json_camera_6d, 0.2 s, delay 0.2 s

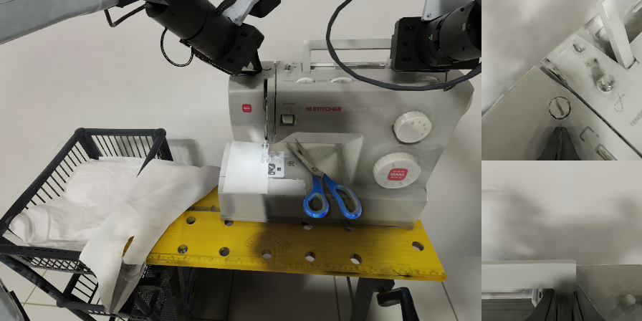R 264 -168 454, 12 -20 97, 99 2 -12, 13. L 23 -152 473, 59 18 79, 64 49 -59, 0. Camera 498, -6 -74 -67
{"right": {"position": [0.264, -0.168, 0.454], "rotation": [-0.005, -0.979, -0.202, 0.993, 0.019, -0.118], "gripper": 0.013}, "left": {"position": [0.023, -0.152, 0.473], "rotation": [0.496, -0.852, -0.170, 0.642, 0.491, -0.589], "gripper": 0.000}}

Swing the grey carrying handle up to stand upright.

{"right": {"position": [0.263, -0.167, 0.452], "rotation": [-0.004, -0.978, -0.209, 0.994, 0.019, -0.106], "gripper": 0.010}, "left": {"position": [0.020, -0.127, 0.489], "rotation": [0.546, -0.833, -0.086, 0.641, 0.482, -0.597], "gripper": 0.000}}
